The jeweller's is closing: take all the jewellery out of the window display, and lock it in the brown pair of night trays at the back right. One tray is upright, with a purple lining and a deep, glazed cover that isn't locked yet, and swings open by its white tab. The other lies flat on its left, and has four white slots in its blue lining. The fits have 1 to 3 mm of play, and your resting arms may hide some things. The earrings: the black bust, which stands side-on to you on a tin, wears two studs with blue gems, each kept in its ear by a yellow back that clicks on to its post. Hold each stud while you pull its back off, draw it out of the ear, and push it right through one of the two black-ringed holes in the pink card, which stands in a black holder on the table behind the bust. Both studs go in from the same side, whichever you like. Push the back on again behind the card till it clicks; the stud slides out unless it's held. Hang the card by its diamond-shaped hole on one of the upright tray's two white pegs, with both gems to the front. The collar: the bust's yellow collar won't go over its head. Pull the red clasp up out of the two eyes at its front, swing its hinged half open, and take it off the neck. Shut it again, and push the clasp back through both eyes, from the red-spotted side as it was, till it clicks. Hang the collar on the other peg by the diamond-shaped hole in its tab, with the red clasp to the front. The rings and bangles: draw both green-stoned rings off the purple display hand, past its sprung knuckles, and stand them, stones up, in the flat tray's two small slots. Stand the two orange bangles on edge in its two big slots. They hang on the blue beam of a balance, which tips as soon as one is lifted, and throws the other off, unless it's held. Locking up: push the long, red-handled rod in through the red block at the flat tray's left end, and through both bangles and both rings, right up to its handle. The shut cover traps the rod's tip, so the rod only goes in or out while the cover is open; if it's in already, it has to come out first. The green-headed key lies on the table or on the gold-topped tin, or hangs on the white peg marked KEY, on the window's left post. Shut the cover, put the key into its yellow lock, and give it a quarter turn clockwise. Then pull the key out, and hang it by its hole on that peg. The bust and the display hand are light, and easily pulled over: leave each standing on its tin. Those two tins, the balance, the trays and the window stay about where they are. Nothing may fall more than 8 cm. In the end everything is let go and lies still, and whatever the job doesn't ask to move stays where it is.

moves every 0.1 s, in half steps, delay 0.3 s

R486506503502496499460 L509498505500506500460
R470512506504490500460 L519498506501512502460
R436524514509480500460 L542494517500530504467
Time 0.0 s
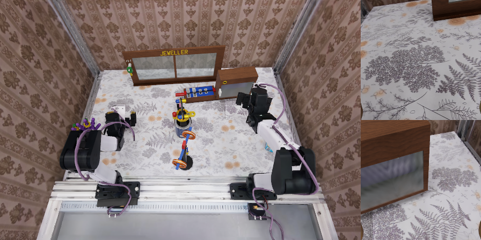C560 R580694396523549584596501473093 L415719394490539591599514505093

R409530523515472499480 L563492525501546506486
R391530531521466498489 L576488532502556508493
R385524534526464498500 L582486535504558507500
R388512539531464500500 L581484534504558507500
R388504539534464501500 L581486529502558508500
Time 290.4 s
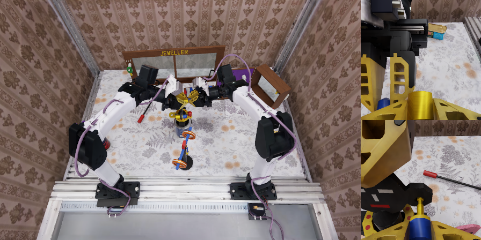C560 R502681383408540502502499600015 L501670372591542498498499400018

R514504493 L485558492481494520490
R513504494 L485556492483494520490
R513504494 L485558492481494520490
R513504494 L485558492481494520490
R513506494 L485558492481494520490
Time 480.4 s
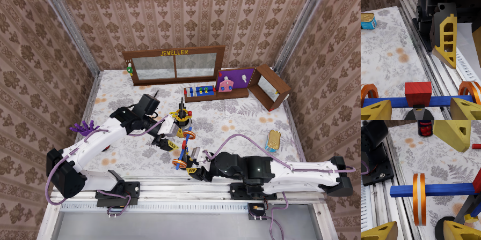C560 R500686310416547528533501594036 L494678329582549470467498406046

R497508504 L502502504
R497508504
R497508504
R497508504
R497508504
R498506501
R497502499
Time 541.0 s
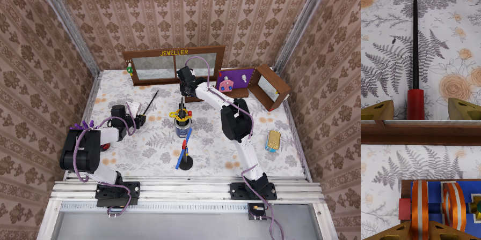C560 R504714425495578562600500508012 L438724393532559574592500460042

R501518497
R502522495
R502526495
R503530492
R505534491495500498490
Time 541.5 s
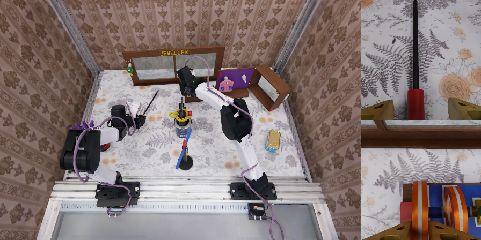C560 R503713426495577564600500508012 L438724393532559574592500460042

R505536488494500496490
R500536500492500497490
R501538497492500497490
R501538497492500497490
R504540489489500496490
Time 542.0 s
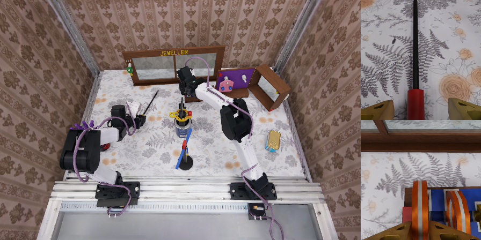C560 R503713427494576565600501507012 L438724393532559574592500460042

R505540487489500496490
R505540487489500496490
R506542486489500496490
R506542486489500496490
R505544484489500496490
R507544483489500496490
R507546483489500496490
R506546481489500496490
R500500500500500500490
hold
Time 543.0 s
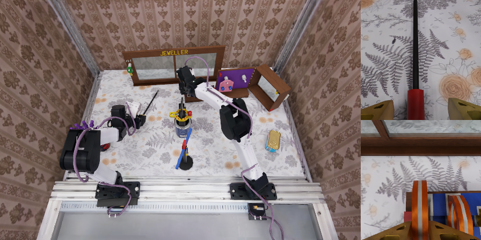C560 R502713429494575566600501507012 L438724393532559574592500460042

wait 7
R503502496
R505502491495500498490
R505502487492500497490
R507502483492500497490
R508502480489500496490
R508504480490500498490
R506502481492500497490
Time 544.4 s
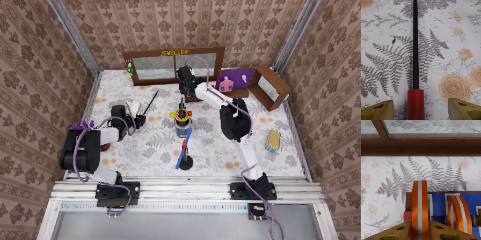C560 R502713428495575566600501507012 L438724393532559574592500460042

R504500485493500499490
R505500487493500499490
R505500487493500499490
R504500489
R502500490
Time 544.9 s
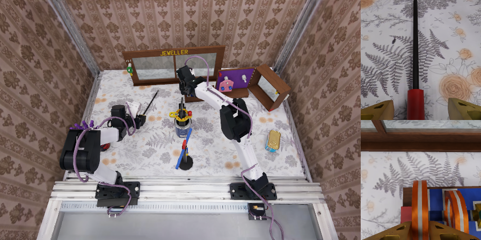C560 R503713427496577564600499507012 L438724393532559574592500460042

R501500493
R501498493
R501498493
R501498493
R499498494
R499498494
R499498494
R501500493
R501500493
R499500494
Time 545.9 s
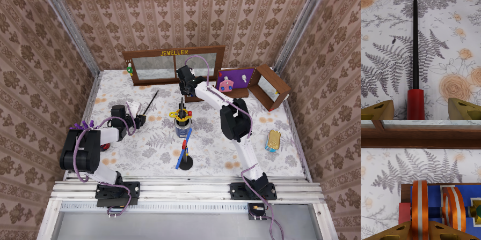C560 R503713427496578563600499507012 L438724393532559574592500460042

R499500494
R499500494
R500500496
R500498496
R499500494
R499498494
R499500494
R500500496
R500498496
R499498494
R500502496
R500504496
R499510494
R500516496
R500518496
R500524496
R500530496
R499532494
R499536494
R500536496
R500534496
R500534496
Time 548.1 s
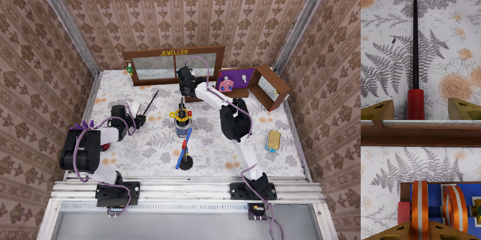C560 R503715426496578563600499507012 L438724393532559574592500460042

R500532496
R500528496
R500524496
R500522496
R500522496
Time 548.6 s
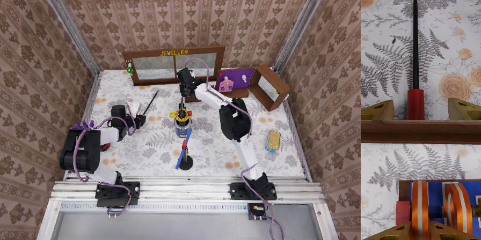C560 R503717426496578562600499507012 L438724393532559574592500460042

R500522496
R500522496
R500522496
R500522496
R500522496
R500520496
R500514496
R500500500500500500490
hold
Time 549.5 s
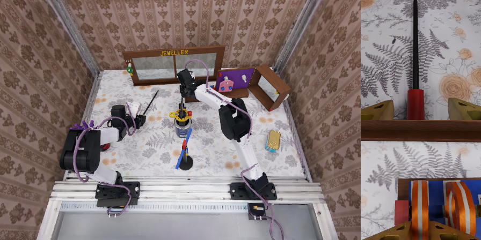C560 R504719426496578562600499507012 L438724393532559574592500460042

hold
hold
R500500500500500500514
R500500500500500500508
R500500500500500500506
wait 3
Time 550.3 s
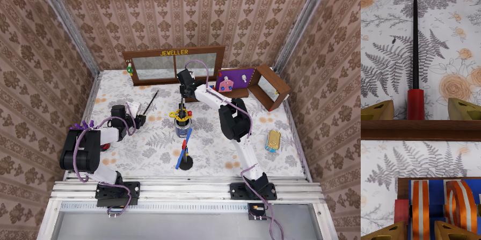C560 R503719426496578562600499507021 L438724393532559574592500460042

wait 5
R497490495 L498506501
R497480490 L496512502
R497468486 L495518503
R496458482 L493518504
R497452481 L492512506
R497444481 L491506509
R497436484 L493502508506500499500
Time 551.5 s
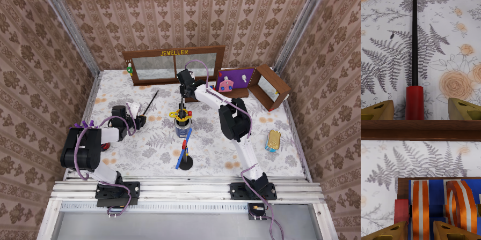C560 R504719426497578562600499507020 L438728392532561573592499461042

R495428485 L495502507506502499500
R493420486506500504500 L496502506
R491412487509500505500 L496502506
R491410487509500505500 L498502505
R492412488510500506500 L499500503506502499500
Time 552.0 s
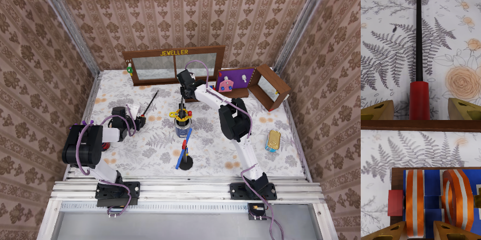C560 R505720424498581559600497507020 L436730393531561573593499462042

R491416491510500506500 L501498502504504498500
R491420491510500506500 L501496502
R491424491509500505500 L502494504
R491424491509500505500 L502494504
R491424491510500506500 L504494503504504498500
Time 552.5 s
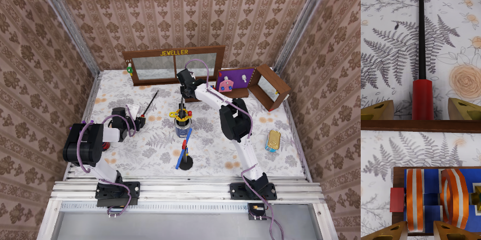C560 R505718423498581559600497507020 L436731393530561573593499462042

R489426492510500506500 L504494503504504498500
R489426492510500506500 L504494503504504498500
R489426492510500506500 L504494503504504498500
R489426492510500506500 L504494503504504498500
R489426492510500506500 L504494503504504498500
R491430495510500506500 L504494503
R495450498506500504500 L501496502
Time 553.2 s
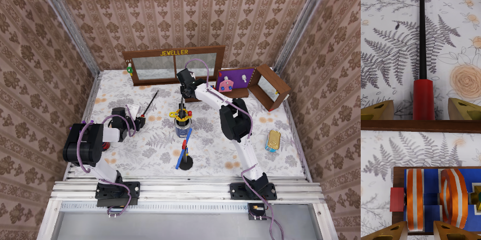C560 R505718423498581559600497507020 L436731393530561573593499462042

R502480499
R505506497
R507514496
R505514497
R504512500
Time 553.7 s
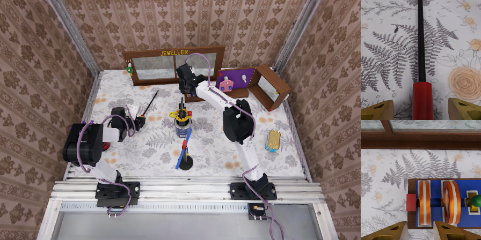C560 R503707423495578563600500508020 L436730393532560574592499461042

R504512500
R504512500
R504512500
R504512500
R504510500
R504512500
R504512500
R504512500 L501504502
R504510500 L501506502
R504512500 L500514500
R504510500 L500518500
R504510500 L500518500
R504510500 L501518497
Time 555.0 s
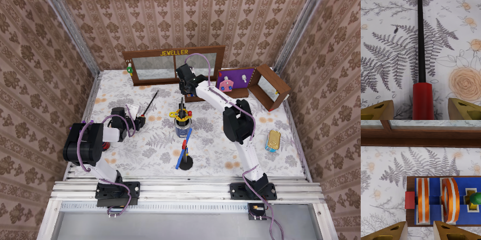C560 R503708423495578562600500508020 L436730394532559574592499461042

R504510500 L501518497
R504510500 L501518497
R504510500 L501516497
R503510501 L501512497
R503510501 L502508499
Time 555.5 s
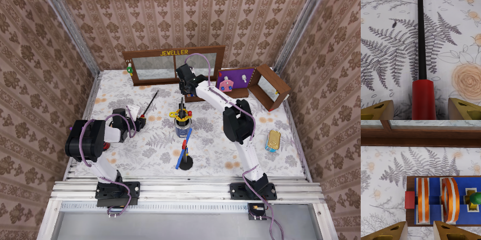C560 R503708423495578562600500508020 L436734394532559574592499461042

R503510501 L501506497
R503510501 L501504497
R503510501 L500504496
R503510501 L500506496
R503510501 L500506496
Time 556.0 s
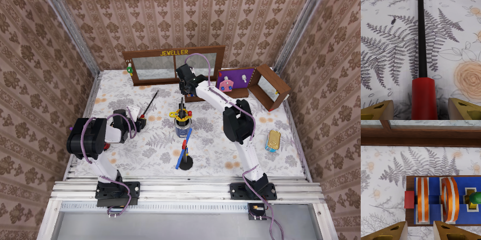C560 R503708422495578562600499508020 L436735394532559574592499461042

R503510501 L500506496
R503510501 L500506496
R502510499 L500506496
R502510499 L500506496
R502508499 L500506496
R500508500 L502506495
R500508500 L500506496
R502510499 L501504497
R500508500
R500508500
R500508500
R500508500
R500510500
R500508500
R500508500
R500508500
R500510500
R500508500
R500508500
R500508500 L499502498500500500460
R500508500 L499502498500500500460
R500508500 L500500500500500500481
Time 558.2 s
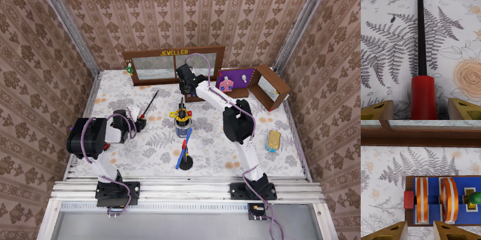C560 R503708423496578562600499508020 L436735394532559574592499461042

R500508500 L500500500500500500483
R500508500 L500500500500500500483
R500508500 L500500500500500500483
R500508500
R500508500
R500508500
R500508500
R500508500
R501508502
R500508500
R500506500
R500506500
R500508500
R501508502
R500506500
R500508500
R500506500
R500506500
R501508502
R500506500
R500506500
R500506500
R500508500
R500506500
R501506502
R500506500
R500506500
R500506500
R500506500
R500506500 L500490500
R500506500 L500480500
R500506500 L500458504501502502490
R500506500 L500438509502506504490
R501506502 L500432531505516506490
R500506500 L499432556510526511490
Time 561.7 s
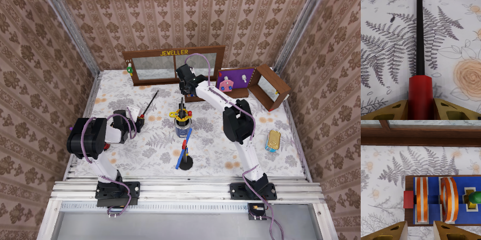C560 R503708422496578562600499508020 L436735393532560574592499461019

R500504500 L498440572513538514490
L501454575512546516490
L505472569509550518490
L509480563507554519490
L509478556509554518490
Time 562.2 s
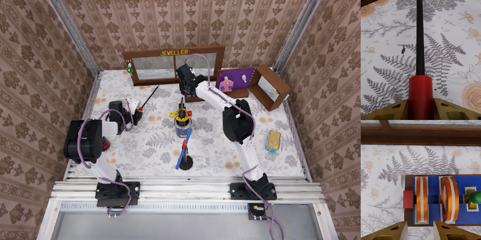C560 R503708422496578562600499508020 L435725404537558572586508449019

L509476554512554516490
L504478545513554514490
L503482538514552511490
L502488530516552510490
L501490524518552509490
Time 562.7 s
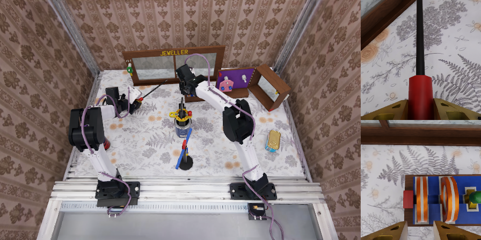C560 R503708422496578562600499508020 L434723417548560564568521430019

L499494516521554506490
L495494509524554504490
L493498499527552500490
L494500492528552498490
L497500490527550496490
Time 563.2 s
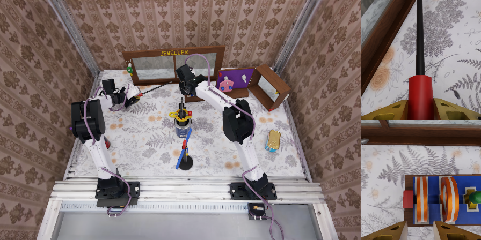C560 R503708422496578562600499508020 L432724425560558556543535417019

L497498490529550495490
L505494488525546492490
L509492487522542491490
L521488483513532489490
L527484482505522488490
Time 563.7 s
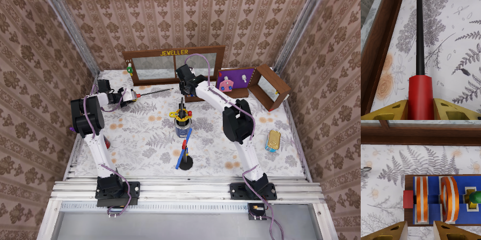C560 R503708422496578562600499508020 L429728427571552548518552416019

L530482483499514489490
L531482487497512488490
L530482488496510487490
L532482489496508487490
L535482490494508487490
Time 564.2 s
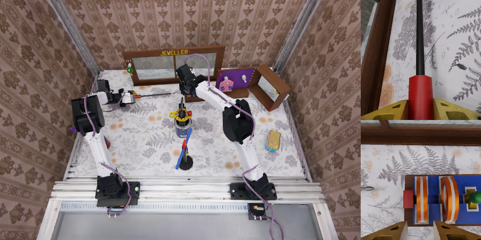C560 R503708422496578562600499508020 L429729427576548543507560420019

L530484489494508487490
L525484488494506487490
L519484489494504487490
L517484489494504487490
L517484489494504487490
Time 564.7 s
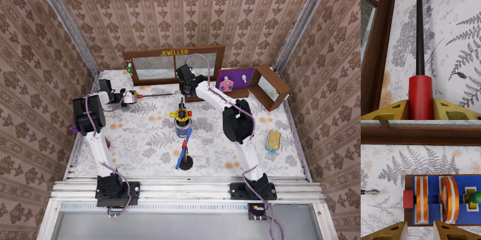C560 R503708422496578562600499508020 L432729426577548542505561421019

L517484489494504487490
L517484489494504487490
L519484489494504487490
L518484487494504487490
L518484487492504488490
L518484487492504488490
L519482489494504487490
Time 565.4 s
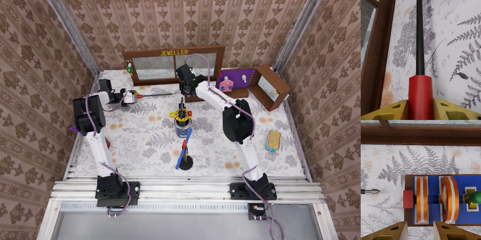C560 R503708422496578562600499508020 L432729427577548542505561421019

L519484489494504487490
L517482489494504487490
L518484487492504488490
L518482487492504488490
L518482487492504488490
L518482487492504488490
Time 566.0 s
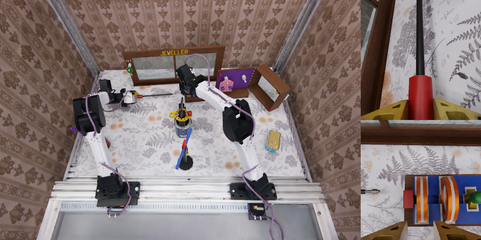C560 R503708422496578562600499508020 L432729427577548542505561421019

L518484487492504488490
L518484487492504488490
L516484488492504488490
L514484488492504488490
L514484488493504490490
L514484488493504490490
L514486488493504490490
L514486488493504490490
L514486488493504490490
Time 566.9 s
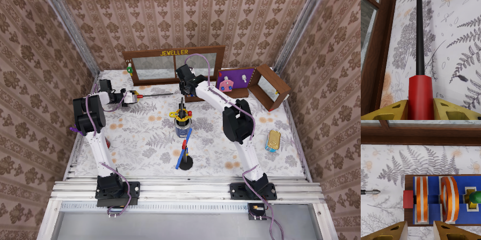C560 R503708422496578562600499508020 L432728427578547542505561421019

L514486488493504490490
L514486488493504490490
L513486489494504492490
L508488494495502494490
L504490498
L501490502
L499490503
L499490503
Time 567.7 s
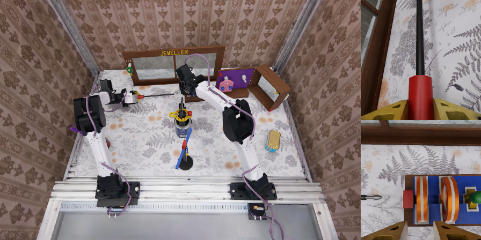C560 R503708422496578562600499508020 L434728425580545539506559419019

L499490503
L499490503
L499490503
L499490503
L499490503
L498490505
L498490505
L498490505
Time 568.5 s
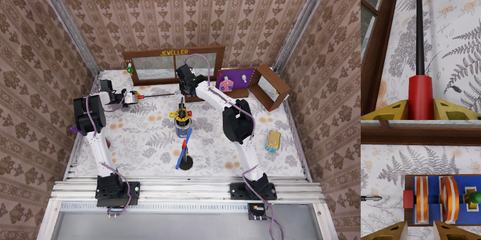C560 R503708422496578562600499508020 L434728425580545539507558419019

L499492503
L499494503
L499494503
R505500497505498502500 L501494502
R512502497509494505500 L505496502
R517498485522484509500 L513496500
R516464483538472519500 L524498499
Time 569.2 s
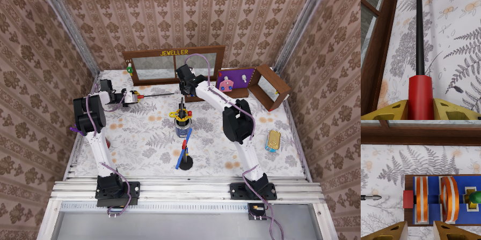C560 R503709422496578562600499508020 L434727425580545539507558419019

R510422493552466528500 L528502498
R495396512560464535500 L528502498
R484396517562460536500 L518500500506498504490
R483412506561458533500 L511494504509498505490
R487422497560456531500 L502490508511496504490
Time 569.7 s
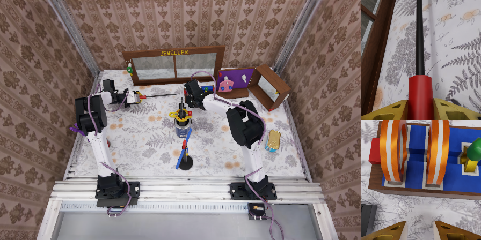C560 R511722413491577563599498516020 L438728424582545536507555417019

R488418495562456530500 L497490508512496505490
R488410495564454531500 L496488506510496506490
R488402493567454532500 L496488506510498506490
R487398491566454530500 L496488506510498506490
R486398489563456529500 L496488506510498506490
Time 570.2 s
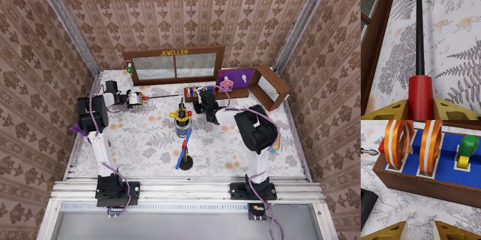C560 R516724409469560574594505535020 L441730423582544536507554416019

R488402484565454528500 L496488506510498506490
R491418473567450527500 L496488506510498506490
R491438473557456521500 L496488506510498506490
R487448473546462517500 L496490506510498506490
R479438479539470512500 L496494506507498505490
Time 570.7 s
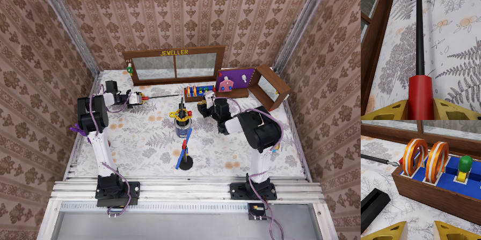C560 R519719407448533578584507553020 L441729424582544536507555416019

R479438484531478509500 L495500504504498505490
R485452487522484505500 L496504502
R489466487517488503500 L496506502
R492474488514488502500 L496504502
R493476490512490501500 L496504502
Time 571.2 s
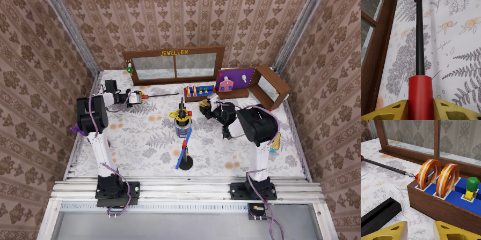C560 R519716405435516575576504565020 L440727424582544538507558419019

R493478490512490501500 L496504502
R493480490511492499500 L496504502
R493480490511492499500 L496504502
R496480491509492500500 L496504502
R494480492509492500500 L498504501
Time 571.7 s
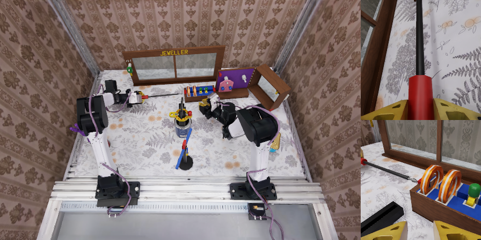C560 R518714404434513574575503566020 L440727424581544538507558419019

R493482490509492500500
R494482492509492500500
R496480491509492500500
R494480492509492500500
R494480492509492500500
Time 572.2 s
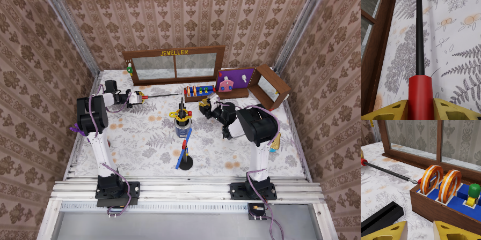C560 R518714404434513574575503566020 L440728424581545538507558419019

R496480491509492500500
R494482492509492500500
R494480492509492500500
R494480492509492500500
R494480492509492500500
R494480492509492500500
R494480492509492500500
R496482491509492500500
R496482493508494503500
R498484496507496501500
R499486498505498502500
R499488498
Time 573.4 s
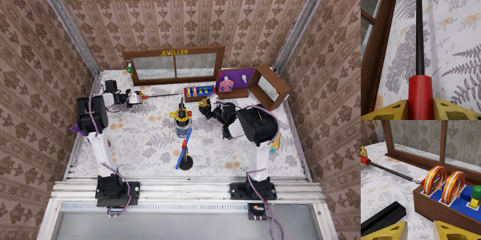C560 R518714403432513572573501568020 L440728424581545539507558419019

R502488499
R500490500
R502490499
R500490500
R500490500
R500490500
R500490500
R500490500
R500490500
R500492500
R502492499
R500494500
R500494500
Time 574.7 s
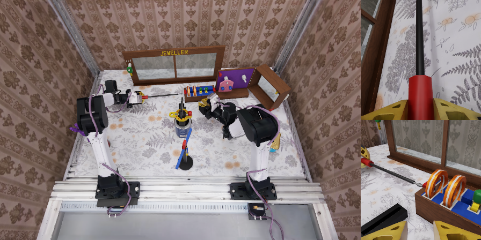C560 R518713403431511572572500569020 L440728424581545539507558419019

R500494500
R499496498
R502496504496504497480 L500498500
R504496507492506497480 L503496501
R511498522478516491494 L504492500499500503490
R517500534466526485500 L507490501
R522498545461532484500 L507490501
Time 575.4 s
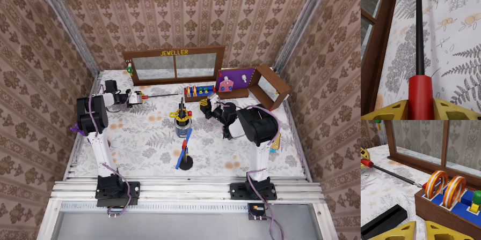C560 R518713403431511572572501569000 L440728424581545539507558419019

R526504548460534482500 L506492499
R527522542453534481500 L504496498
R527532538447536479500
R528528535447536479500
R528520531447538479500
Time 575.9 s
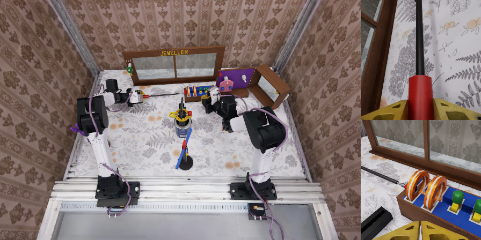C560 R521710410442526577580505559000 L441726425580545539505559420019

R531518527447538479500
R534520523447538479500
R535530521446538477500
R536548514444538476500
R538564510438538475500
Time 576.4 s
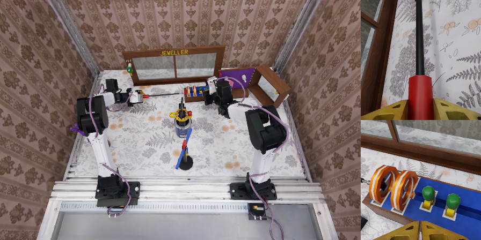C560 R525710419460550577590508542000 L442726425580546539505560420019

R540566505436538474500
R539562503438538475500
R541558498443536475500
R538570481452530479500
R534580470462522481500
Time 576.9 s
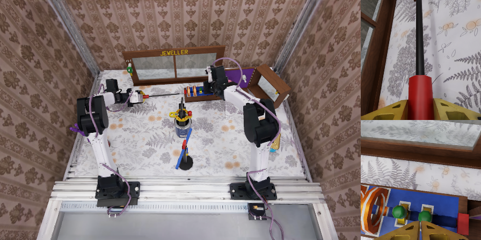C560 R529710429479570568597507522000 L442726424580546538506558419019

R528576466471516485500
R521562474479512488500
R515546481484510490500
R514538482486508489500
R514538482486508489500
